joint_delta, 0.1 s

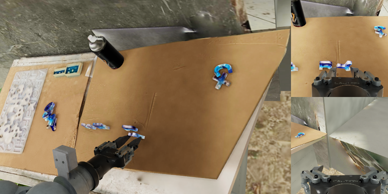R joints -108 44 86 87 30 -7 -71, 296 -557 223, 70 41 -58, 51 -86 1, 101. L joints 38 -23 58 -129 -70 -8 -57, 305 176 72, 67 -12 -73, -10 -99 7, 36. Camera 175 -202 704, 33 47 -82, 18 -88 -44

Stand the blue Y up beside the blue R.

L503495496508489483506497
